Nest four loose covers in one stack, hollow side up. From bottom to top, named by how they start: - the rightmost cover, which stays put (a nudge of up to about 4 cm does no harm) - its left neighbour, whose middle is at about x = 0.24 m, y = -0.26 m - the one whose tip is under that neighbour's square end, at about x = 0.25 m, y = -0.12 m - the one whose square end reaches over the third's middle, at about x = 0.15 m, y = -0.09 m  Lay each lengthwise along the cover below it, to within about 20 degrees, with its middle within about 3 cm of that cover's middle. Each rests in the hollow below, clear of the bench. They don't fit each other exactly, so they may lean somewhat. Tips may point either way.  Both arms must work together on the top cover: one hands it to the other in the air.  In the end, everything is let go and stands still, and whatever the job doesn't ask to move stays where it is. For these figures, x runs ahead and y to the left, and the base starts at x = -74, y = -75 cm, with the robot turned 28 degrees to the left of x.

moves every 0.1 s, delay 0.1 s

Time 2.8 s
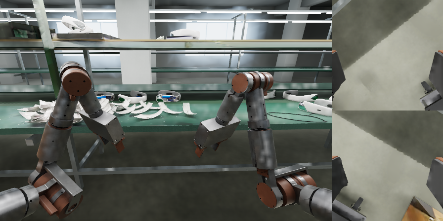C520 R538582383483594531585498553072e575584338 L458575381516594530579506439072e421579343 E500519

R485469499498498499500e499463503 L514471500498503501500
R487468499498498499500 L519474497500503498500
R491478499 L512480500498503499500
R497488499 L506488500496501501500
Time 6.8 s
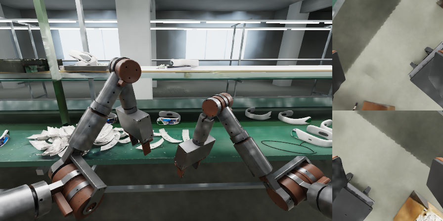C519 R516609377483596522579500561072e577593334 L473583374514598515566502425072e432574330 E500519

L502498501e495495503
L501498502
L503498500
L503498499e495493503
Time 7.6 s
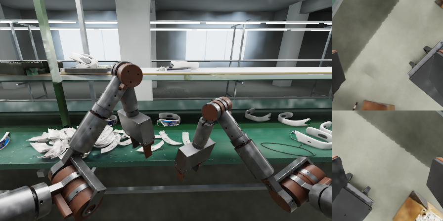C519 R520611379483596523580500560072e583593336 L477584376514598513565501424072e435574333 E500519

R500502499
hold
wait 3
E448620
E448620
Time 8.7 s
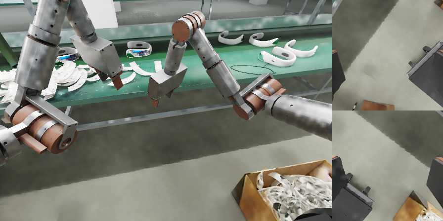C543 R496599376479596519568500573072e566581345 L454572366512598515578500437072e421561316 E490543

B505500501
B510500501
B514501501
B518501501
B519501501
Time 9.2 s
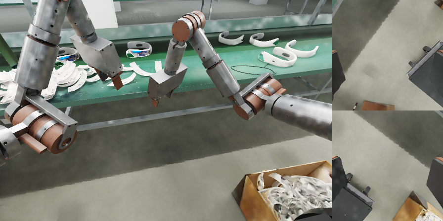C543 R497602376479596519567500574072e567584345 L456575365512598515578500438072e422564315 E490543

B519502501
B519502501
B519502501
B519502502
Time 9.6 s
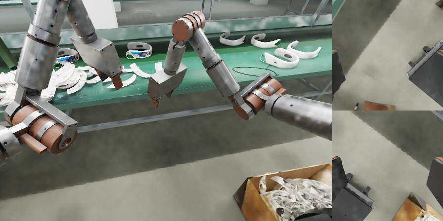C542 R493598375480596520569500572072e563580342 L452571365512598515577500436072e417560316 E490543

B519502502
B519502502
B519502501
B520502501
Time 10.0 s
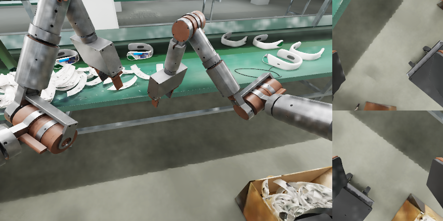C543 R494604376479596519567500574072e564586345 L453576365512598515578500438072e419566315 E490543

B520502501
B520503501
B519503502
B519503502
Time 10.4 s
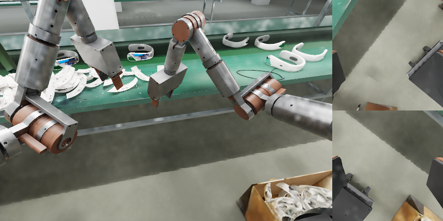C543 R494603377479596519568500573072e564585346 L453575367512598515578500437072e419565317 E490543

B519502502
B519502502
B519502501
B519502501
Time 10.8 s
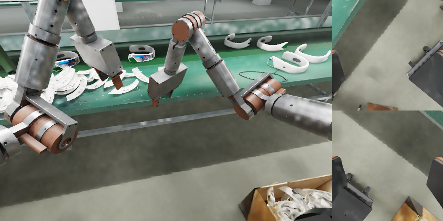C543 R493604375479596519568500574072e563586345 L452577365512598515578500438072e418566315 E490543

B519502501
B519502501
B520502502
B520502502
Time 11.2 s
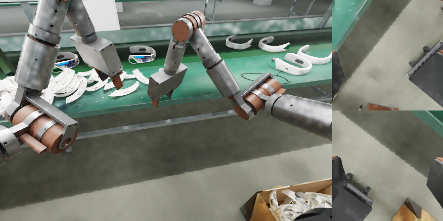C543 R493604376479596519568500573072e564586345 L452577366512598515578500437072e418567316 E490543

B520502502
B519502502
B519503501
B519503501
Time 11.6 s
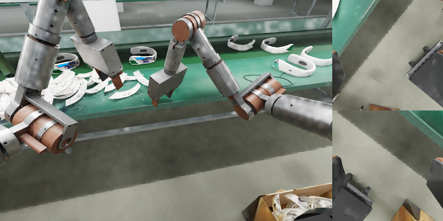C543 R494603379479596519568500573072e564585348 L452575369512598515578500437072e418565319 E490543

B519503501
B519502501
B519502502
B519502502
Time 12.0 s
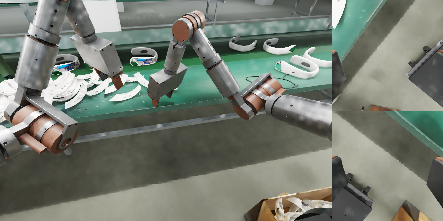C543 R493603380480596519569500573072e563585348 L452576370512598515577500436072e417566320 E490543

B520502502
B520502501
B520502501
B519502501
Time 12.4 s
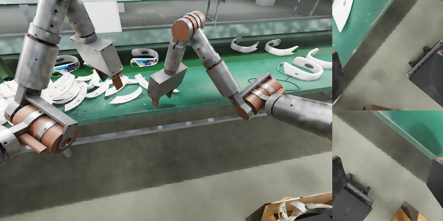C543 R497602379479596519568500574072e567584348 L456574369512598515578500437072e422564319 E490543

B519502502
B519502502
B519502502
B519502501
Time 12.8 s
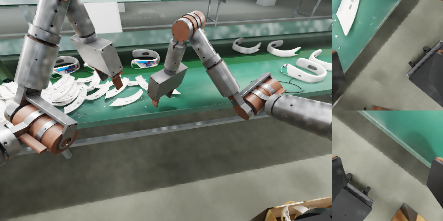C543 R497603378480596519568500573072e567585346 L456576368512598515577500437072e422565318 E490543

B519503501
B519503501
B519503502
B520502502
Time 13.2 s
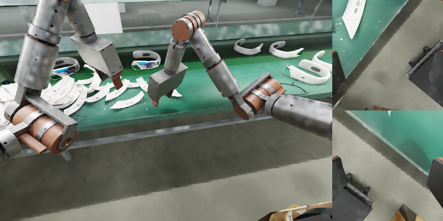C543 R494603377479596519568500573072e564585346 L453575366512598515578500437072e419565317 E490543

B520502502
B520502502
B519502501
B519502501
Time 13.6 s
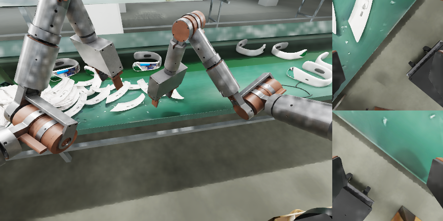C543 R493604374480596519568500573072e563586343 L452576364512598515577500437072e418566314 E490543

B519502501
B519502502
B519502502
B519502502
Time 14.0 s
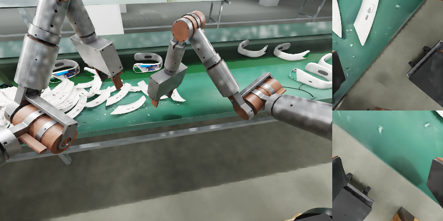C542 R496603378479596519568500573072e566585347 L455575368512598515578500437072e421565318 E490543

B519502501
B519502501
B520502501
B520503501
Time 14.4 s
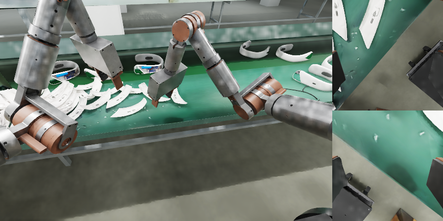C543 R491605372479596519568500573072e562587341 L450578362512598515578500437072e416568312 E490543

B520503502
B519503502
B519502502
B519502501
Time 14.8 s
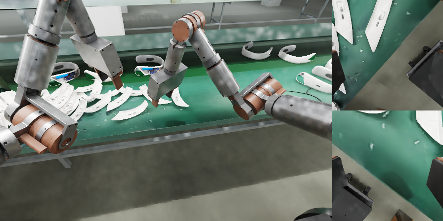C543 R497603376480596519568500573072e567585345 L456576366512598515578500437072e422566316 E490543

B519502501
B519502501
B519502502
B519502502
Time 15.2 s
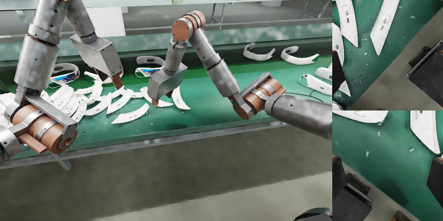C543 R494603375479596519568500574072e565585344 L453576365512598515578500438072e420566315 E490543

B520502502
B520502501
B520502501
B519502501
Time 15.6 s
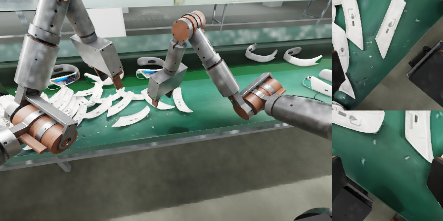C543 R494604376480596519568500573072e564586345 L453577366512598515578500437072e419566316 E490543

B519502502
B519502502
B519503502
B519503501
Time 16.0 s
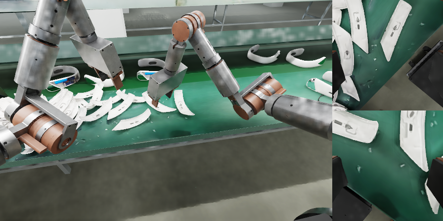C543 R493604375479596519568500574072e563586344 L452577365512598515578500437072e418566315 E490543

B519503501
B519502501
B520502502
B520502502
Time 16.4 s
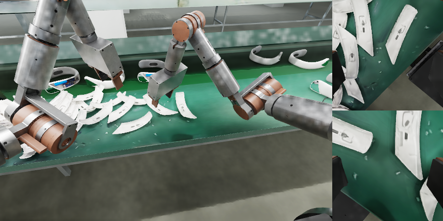C544 R494604375479596519568500573072e564586344 L452577365512598515578500437072e418566315 E490543

B520502502
B519502501
B519502501
B519502501
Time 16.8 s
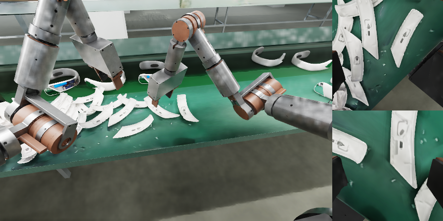C544 R492605374479596519567500574072e562587344 L451578364512598515579500438072e417567313 E490543

B519502502
B519502502
B519502502
B519502502
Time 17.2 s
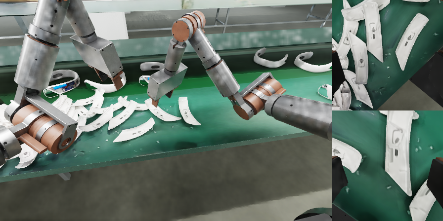C542 R496601377480596519568500573072e566583345 L455574367512598515578500437072e421564317 E490543

B520502501
B520502501
B520503501
B519503502
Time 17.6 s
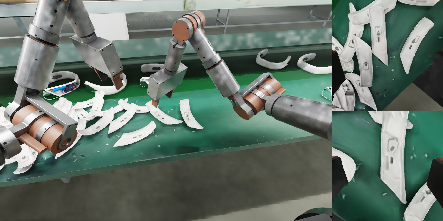C544 R494604376480596519569500573072e564586344 L453576366512598515577500436072e418566317 E490543

B519503502
B519502501
B519502501
B519502501
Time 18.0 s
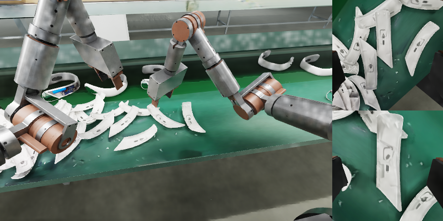C543 R497602376480596519568500573072e567584345 L455575366512598515578500437072e421564316 E490543

B519502502
B520502502
B520502502
B520502501
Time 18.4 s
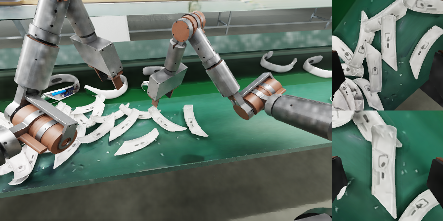C543 R494603376480596520570500572072e564585343 L453576366512598515576500435072e418565317 E490543

B515502501
B509502501
hold
hold
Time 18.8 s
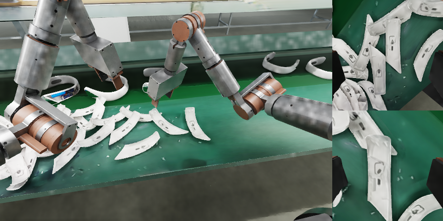C543 R499603375480596519568500573072e570585344 L458576365512598515578500437072e424565315 E490543

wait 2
R498503500e502498502
R495513498501500500500e512498505
R495526494e522498509
R499536490e528498510
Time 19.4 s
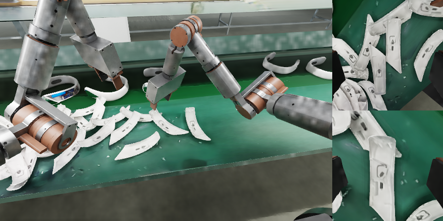C543 R498608374479596520568500573072e573585345 L458576365512598515578500437072e424565315 E490543

R504537488499501499500e527498509
R506526491e518498506
R504510497e507498502
R501502500
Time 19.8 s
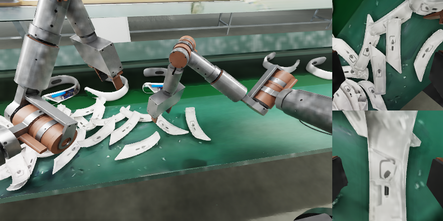C543 R499620370480596519569500572072e582585348 L458576365512598515578500437072e424565315 E490543

hold
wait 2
R499502501
R498504502
R498508502
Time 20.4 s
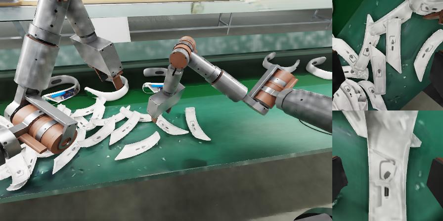C543 R498621370479596519569500573072e583585348 L458576365512598515578500437072e424565315 E490543

R498512502
R499510501
R499511501
R499513500
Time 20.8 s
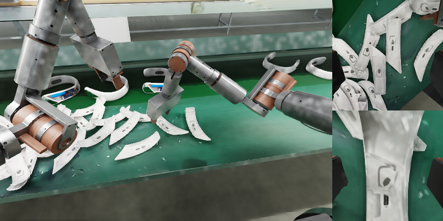C543 R497624371479596519569500572072e583587348 L458576365512598515578500437072e424565315 E490543

R500511499
R501508500
R501508500
R500506500
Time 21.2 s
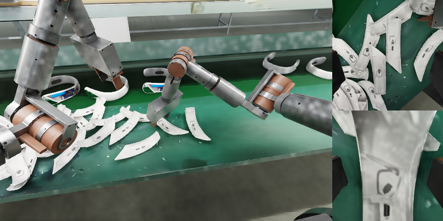C543 R497629371479596519569500572072e583589347 L458576365512598515578500437072e424565315 E490543

R500504500
R500501500500501499495
R500500500500501499495
R500499500500500500493
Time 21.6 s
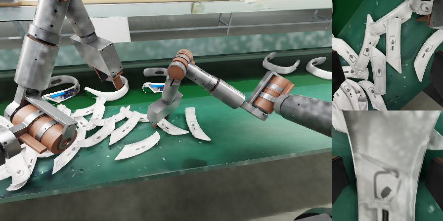C543 R497631371480596519569500572068e583590347 L458576365512598515578500437072e424565315 E490543

R500500500500500500493
R500500500500500500493
R500499500500500500493
R500499500500500500493
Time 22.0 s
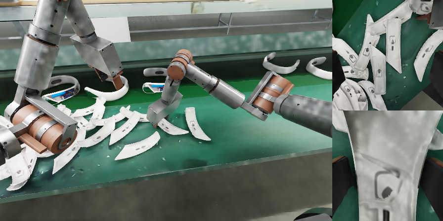C543 R497631371480596519569500572057e583590347 L458576365512598515578500437072e424565315 E490543

R500499500500500500493
R500500500500500500493
R500500500500500500493
R500499500500500500493
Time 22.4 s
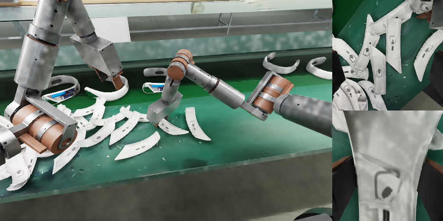C543 R497631371480596519569500572047e583590347 L458576365512598515578500437072e424565315 E490543

R500499500500500500493
R500499500500500500493
R500500500500500500495
R500500500500500500495
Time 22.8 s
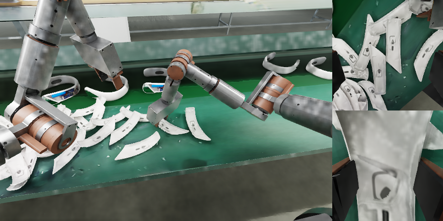C543 R497631371480596519569500572044e583590347 L458576365512598515578500437072e424565315 E490543

R500493500500500500507
R500486500
R500472500
R499460500
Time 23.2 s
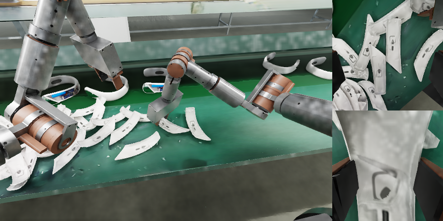C543 R498626371481596519569499572044e582587347 L458576365512598515578500437072e424565315 E490543

R498460501
R499466501
R500482501
R499494500
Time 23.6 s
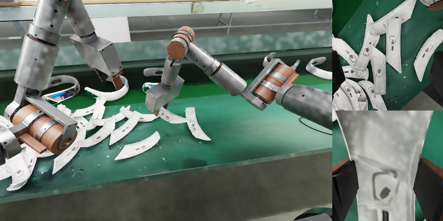C543 R497613371481596520569499572044e580580349 L458576365512598515578500437072e424565315 E490543

hold
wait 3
R504500501500502500500e504500501
R515500503500507500500e511502503
R528501506501514500500e521504505
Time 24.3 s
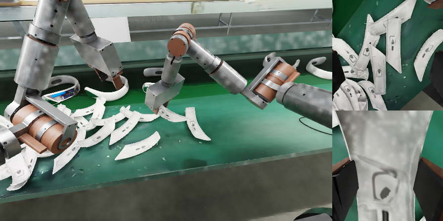C543 R499612372481596520572500570044e581579349 L458576365512598515578500437072e424565315 E490543

R539502507503519501500e529504506
R547502507503522501500e535504506
R550503505503523500500e536504505
R549503503504522500500e535503503
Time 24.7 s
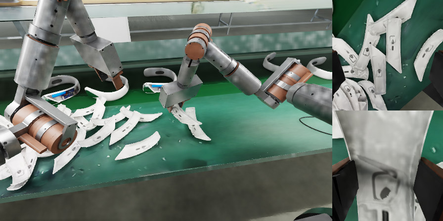C543 R516612374487595528589499545044e593581352 L458576365512598515578500437072e424565315 E490543

R544503502505519501500e533503502
R535503500504515501500e527502501
R522502499502509501500e516501500
R509500500501503500500e507500500
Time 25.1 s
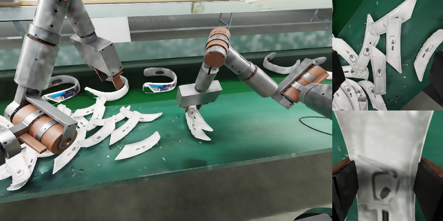C543 R532614374494593536598498521044e605582353 L458576365512598515578500437072e424565315 E490543

hold
hold
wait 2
L502513502e501509499
L506545505498500501500e504533495
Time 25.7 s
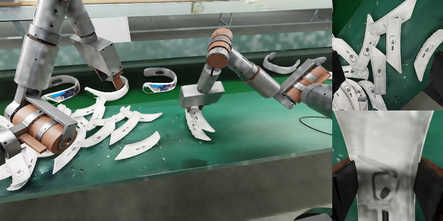C543 R534614374495593536598498519044e606582352 L458576365512598515578500437072e425568315 E490543

L509580504497500502500e507557487
L511595497497500502500e508569480
L511588491497500502500e507563476
L507560490497500502500e505540482
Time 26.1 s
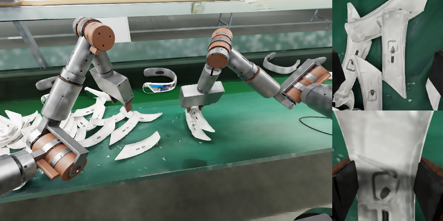C543 R534614374495593536598498519044e606582352 L463612366510599512578500437072e427588309 E490543

L503524494e502516492
L501504499
hold
hold
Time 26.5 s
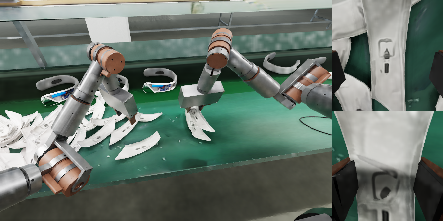C543 R534614374495593536598498519044e606583352 L464619364509599510578500437072e427596306 E490543

hold
R500503500 L501503500
R500506500 L502506500
R500509500 L502510500e486504503
R500511500 L502513500e481505505
R500511500 L499513501
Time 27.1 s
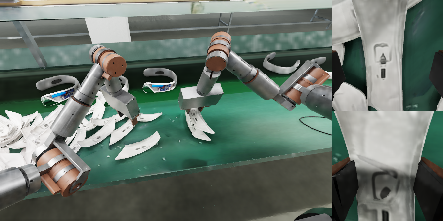C543 R534617374495593536598498520044e607584352 L465622365509599511578500437072e425597307 E490543

R500511500 L500513500
R500512500 L501513500e485504503
R501510499 L500512500e480501505
R501508499 L497510501
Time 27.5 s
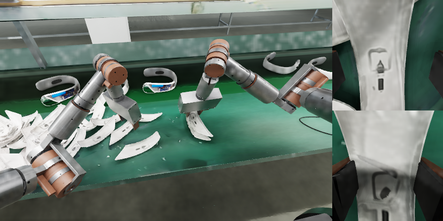C543 R534622374495593536598498520044e608586351 L466627365509599510578499437072e421599307 E490543

R500507500 L499509500
R500505500 L500506500
R500503500 L500504500e483495506
R500501500499500500528 L500501500500500500495e483494507
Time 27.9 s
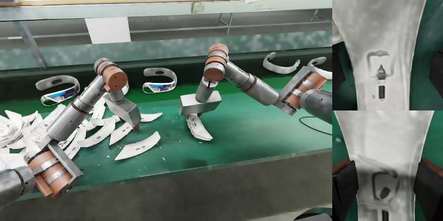C543 R534624374495593536598498520044e608588351 L466631364510599510578499437072e417600308 E490543

R500500500499500500528 L496500501501501501495
R500499500500501500511 L499499500500500500493
L500499499500500500493
L500499500500500500493
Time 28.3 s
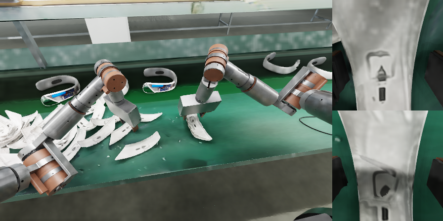C543 R534624374495593536598498519072e608588351 L465631365509599511577500436063e414599309 E490543

L500500500500500500493
L500499500500500500493
L500499500500500500493
L500500500500500500493
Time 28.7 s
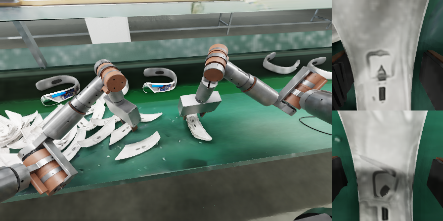C543 R534624374495593536598498519072e608588351 L465631365509599511577500436053e414599309 E490543

L500500500500500500493
L500499500500500500493
L500499500500500500493
L500500500500500500493
